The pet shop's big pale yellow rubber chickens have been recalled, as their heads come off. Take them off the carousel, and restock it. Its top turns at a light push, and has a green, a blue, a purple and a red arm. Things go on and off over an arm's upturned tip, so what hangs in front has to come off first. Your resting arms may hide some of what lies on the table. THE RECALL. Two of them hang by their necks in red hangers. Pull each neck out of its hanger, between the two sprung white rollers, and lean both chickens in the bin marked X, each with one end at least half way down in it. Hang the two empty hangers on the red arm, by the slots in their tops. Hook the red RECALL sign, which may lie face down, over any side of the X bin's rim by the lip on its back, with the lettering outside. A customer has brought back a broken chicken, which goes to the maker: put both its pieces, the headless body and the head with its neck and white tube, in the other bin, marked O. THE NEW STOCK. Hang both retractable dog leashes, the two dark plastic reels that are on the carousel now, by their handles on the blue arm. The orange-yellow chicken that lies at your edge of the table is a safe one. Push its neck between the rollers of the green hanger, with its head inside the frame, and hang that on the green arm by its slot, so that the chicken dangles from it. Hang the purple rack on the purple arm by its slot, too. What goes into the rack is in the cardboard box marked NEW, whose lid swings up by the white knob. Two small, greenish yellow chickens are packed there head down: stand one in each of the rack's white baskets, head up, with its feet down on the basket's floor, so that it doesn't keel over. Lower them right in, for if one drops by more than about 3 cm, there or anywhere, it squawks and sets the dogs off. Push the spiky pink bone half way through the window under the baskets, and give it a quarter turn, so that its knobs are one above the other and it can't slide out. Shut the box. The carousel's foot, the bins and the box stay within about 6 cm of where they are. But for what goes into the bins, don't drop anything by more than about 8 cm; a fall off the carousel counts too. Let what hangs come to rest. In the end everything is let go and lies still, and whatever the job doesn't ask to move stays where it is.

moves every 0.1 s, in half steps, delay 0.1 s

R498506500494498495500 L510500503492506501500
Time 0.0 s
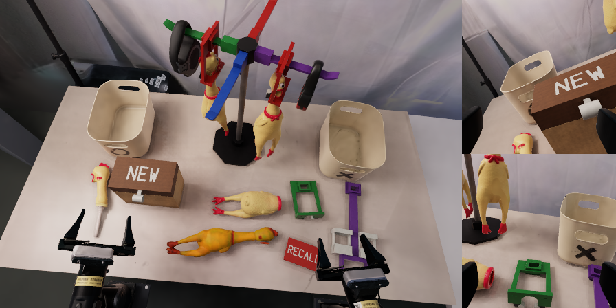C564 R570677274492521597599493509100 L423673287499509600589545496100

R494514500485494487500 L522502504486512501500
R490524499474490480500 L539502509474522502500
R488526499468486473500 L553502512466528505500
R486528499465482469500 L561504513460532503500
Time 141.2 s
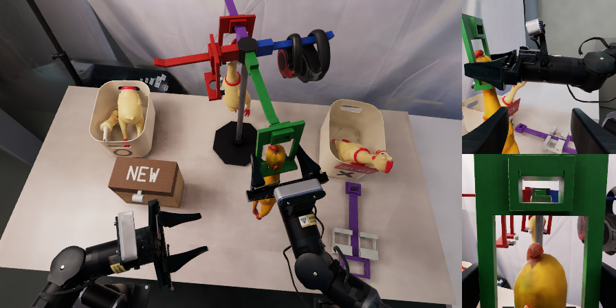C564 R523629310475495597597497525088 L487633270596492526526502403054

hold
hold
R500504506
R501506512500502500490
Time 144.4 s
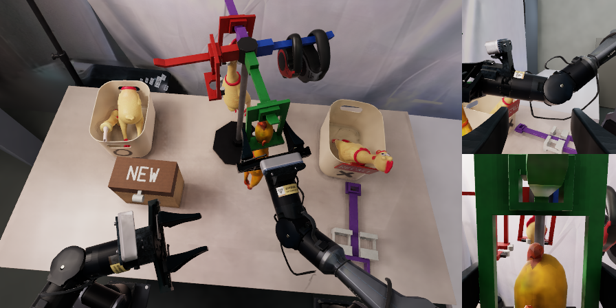C564 R518634329475484596597496525088 L487633270596492526526502403054

R503496514506502504490
R503500514504504502490
R503502512
R502500506
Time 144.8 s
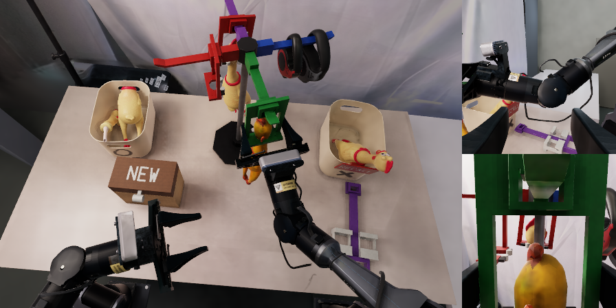C564 R518634331476482595597496524088 L487633270596492526526502403054

R504500502
R504500502
R504502502
R506500502
R504500500
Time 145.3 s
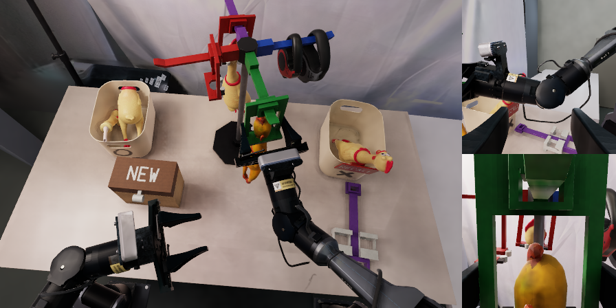C564 R518634331476481595597496524088 L487633270596492526526502403054

R504502500
R504502500
hold
hold
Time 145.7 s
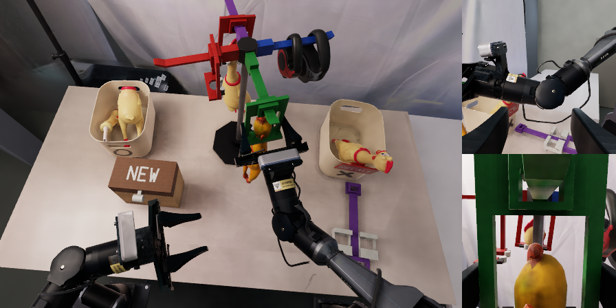C564 R518634332476481595597496523088 L487633270596492526526502403054

hold
hold
hold
hold
R500500498500498500514 L495500510500492498481
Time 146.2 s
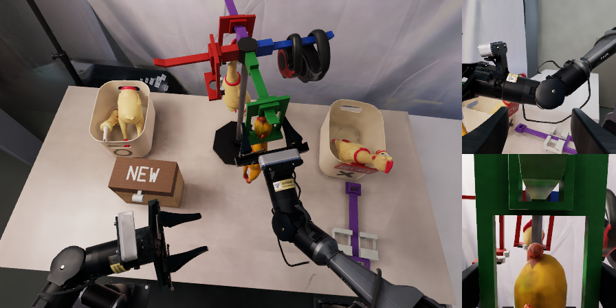C564 R518634332477481595597496523088 L487633270596492526526502403054

R500500500500498500513 L488500521502482498481
R500500500500500500511 L477500538502470498490
L468498547502460496500
L460498555502454496500
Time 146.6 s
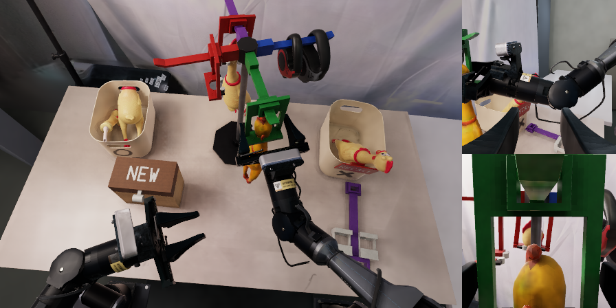C564 R519634332477481595597497523099 L484633275592491538538502408036

L457498562500452496500
L453500566498450496500
L451502566496452496500
L454504556496458498500
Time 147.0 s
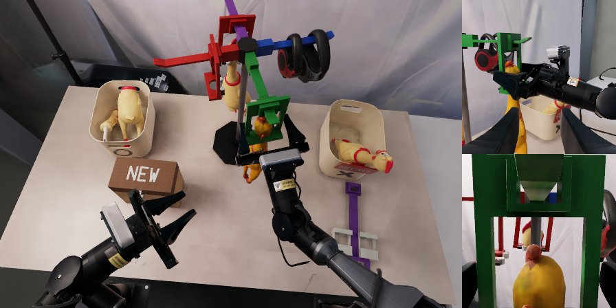C564 R519634332477481595597497523099 L477632286578490562562500422036

L460502547496464498500
L469500537496470498500
L475498532498474498500
R502506480 L478496528498478500500
